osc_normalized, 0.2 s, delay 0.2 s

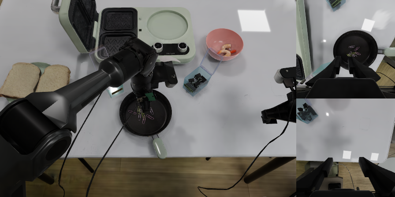R 251 -338 141, 22 -6 -97, 8 -99 8, 70. L 350 23 79, 10 -2 -99, -98 -15 -10, 19. Camera 17 10 680, 47 0 -88, -1 -100 0

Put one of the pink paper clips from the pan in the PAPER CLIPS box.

[0.000, 0.000, 0.000, 0.000, 0.000, 0.000, -0.67, -0.020, 0.044, -0.009, 0.012, 0.028, -0.113, 0.53]
